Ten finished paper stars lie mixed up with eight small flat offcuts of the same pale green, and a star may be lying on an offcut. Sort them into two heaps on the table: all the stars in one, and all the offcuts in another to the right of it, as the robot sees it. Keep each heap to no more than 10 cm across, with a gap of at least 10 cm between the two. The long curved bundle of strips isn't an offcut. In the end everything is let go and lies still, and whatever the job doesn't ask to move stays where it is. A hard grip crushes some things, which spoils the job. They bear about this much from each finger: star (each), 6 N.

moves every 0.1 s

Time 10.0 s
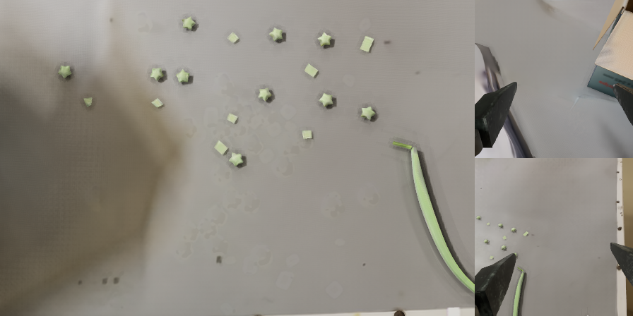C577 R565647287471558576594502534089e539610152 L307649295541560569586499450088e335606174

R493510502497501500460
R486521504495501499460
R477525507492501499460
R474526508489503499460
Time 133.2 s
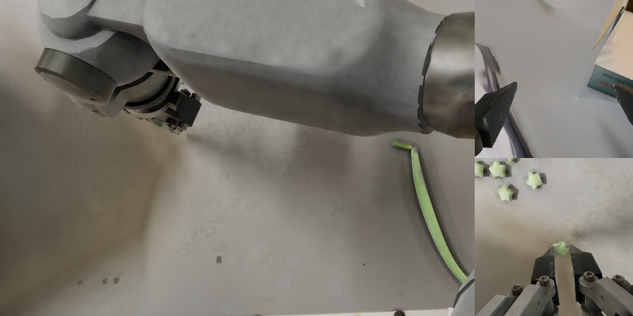C577 R465704309499600501591501459015e545600278 L307649295541560569586499450088e335606174

R496500527e488507504
R494501524
R494503529
R495501527
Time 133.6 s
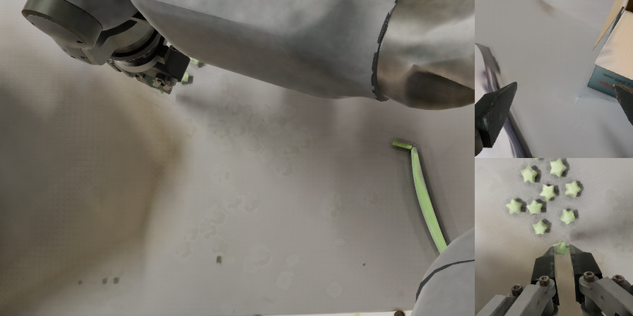C577 R462705320500600501591501459015e539601281 L307649295541560569586499450088e335606174

R495500526
R494502527500499501500e484506504
R496501520e490507501
R498502514
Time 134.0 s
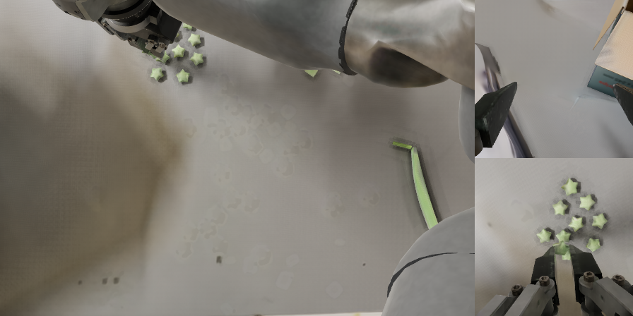C577 R460705329498600502591502459015e535602283 L307649295541560569586499450088e335606174

R497503514
R498502512
R498501512
R498502513
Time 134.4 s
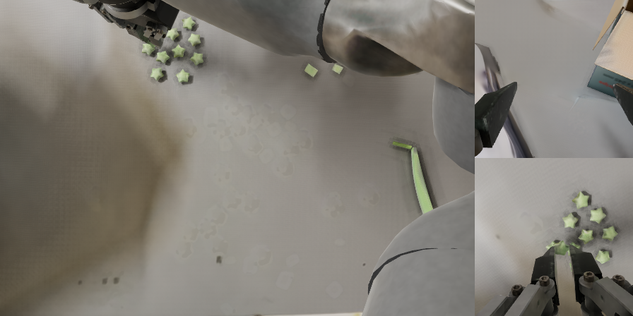C577 R459706333499600501591501460015e531603284 L307649295541560569586499450088e335606174

R497501511
R498502508e492505500
R498503507e493506499
R499505504
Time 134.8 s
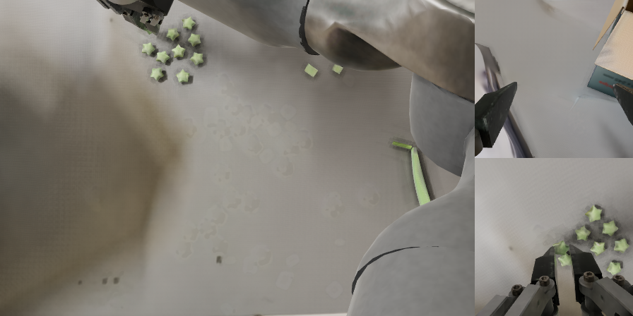C577 R458707337499600501591502460015e528604284 L307649295541560569586499450088e335606174

R500506501
R500506500
R500506499
R500506499500499499504
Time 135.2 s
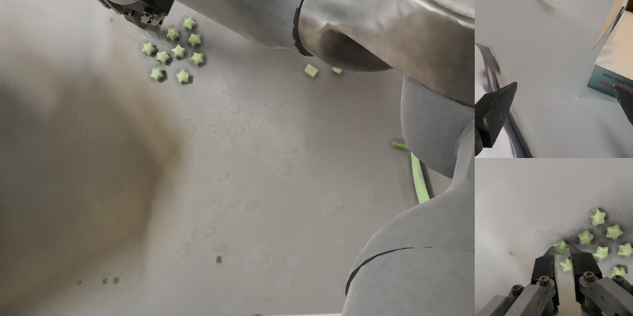C577 R458709338499600502591502459015e527605284 L307649295541560569586499450088e335606174

R500505499
R500503498
R501502499
R501502499
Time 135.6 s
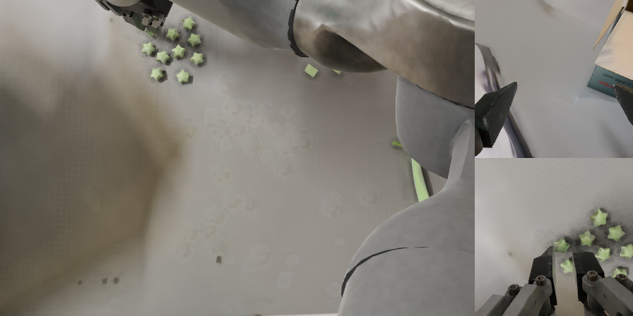C577 R458709337499600502592501460018e526605284 L307649295541560569586499450088e335606174

R501502499
R501502499
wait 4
R500493499
R501486499
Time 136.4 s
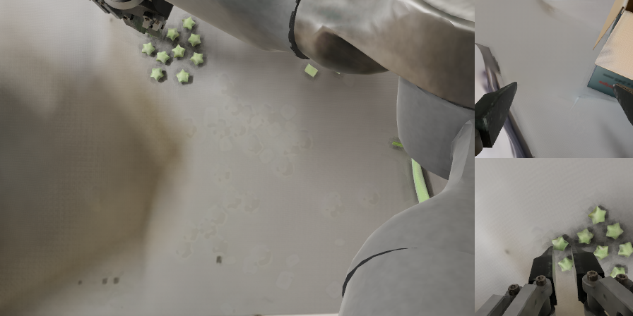C577 R458709336500600501592501461018e527604284 L307649295541560569586499450088e335606174

R508475499500495501540
R514467500500490501540
R523463499501488500532
R526462497501487500513
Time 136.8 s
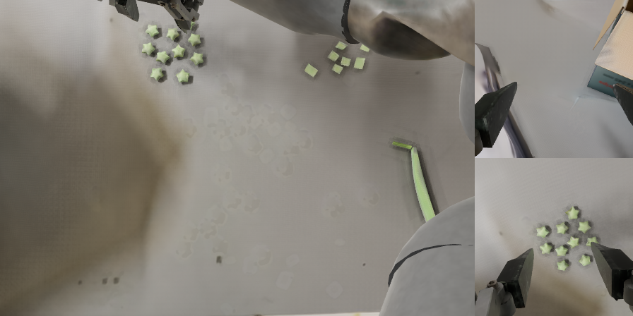C577 R464697335499600500597501475058e536599284 L307649295541560569586499450088e335606174

R525461497501488500500
R521459498501490500500
R512464500501493500500
R506470502501495500500
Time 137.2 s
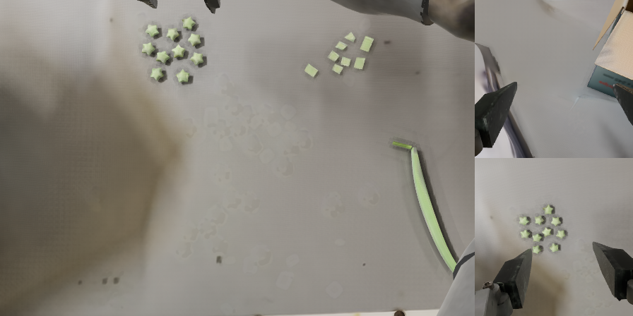C577 R471683333499600500599501488060e545591283 L307649295541560569586499450088e335606174

R501483502e505484504
R501492503e502488504
R503497502
R501498501
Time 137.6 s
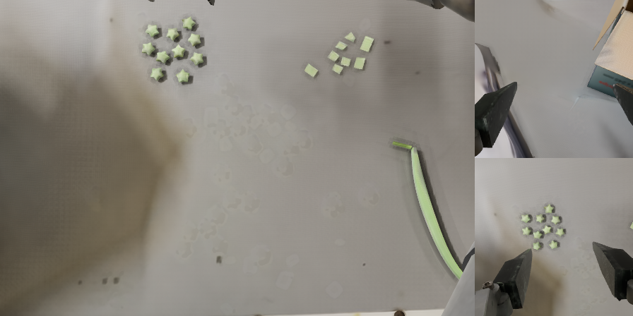C577 R471680334499600501599501490060e546588284 L307649295541560569586499450088e335606174

hold
hold
hold
hold
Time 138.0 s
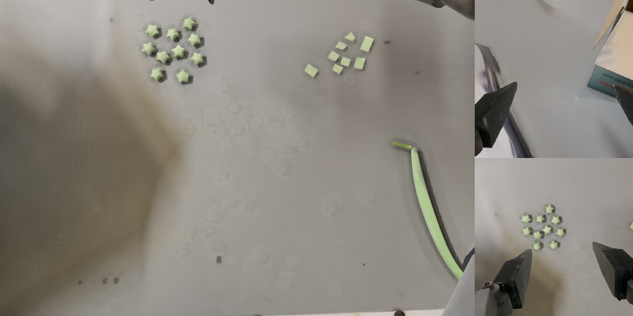C577 R471680334499600501599501489060e546588284 L307649295541560569586499450088e335606174

hold
hold
hold
hold
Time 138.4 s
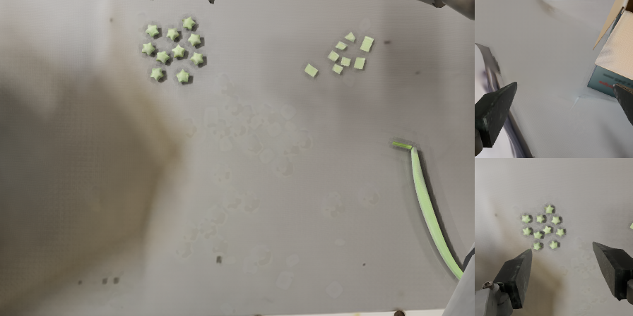C577 R471680334499600501599501489060e546587284 L307649295541560569586499450088e335606174

hold
hold
hold
hold
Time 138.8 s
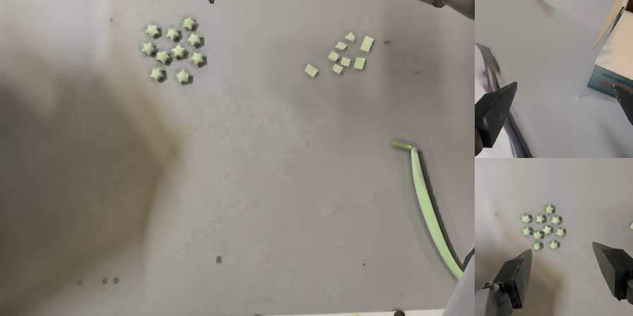C577 R471680334499600501599501489060e546587284 L307649295541560569586499450088e335606174

done
